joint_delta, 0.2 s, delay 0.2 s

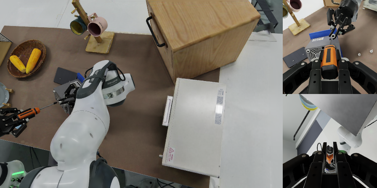R joints 6 14 4 -124 79 85 6, 415 -22 202, -39 92 -6, -74 -34 -58, 14. L joints -22 -41 -14 -146 141 196 -138, 325 59 269, 70 -50 -51, -65 -74 -16, 27. Camera 254 -572 924, 31 24 -92, 20 -96 -18

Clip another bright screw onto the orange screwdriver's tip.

R492528492526475484480486 L498494501499500502500473
